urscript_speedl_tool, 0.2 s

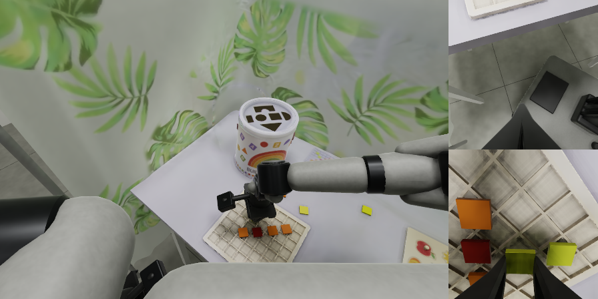R 92 590 307, 0 100 0, -11 0 99, 25. L -130 594 119, 60 71 37, 53 0 -85, 0. Base. Camera 619, 0 72 69, 100 0 0

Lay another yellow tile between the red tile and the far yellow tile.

speedl(in_tool([0.010, 0.001, 0.013, -0.01, 0.01, 0.00]), a=5) # right
rq_move(196) # right
speedl(in_tool([0.000, 0.000, 0.000, 0.00, 0.00, 0.00]), a=5) # left
rq_move(255) # left
set_base([0.000, 0.000, 0.00])
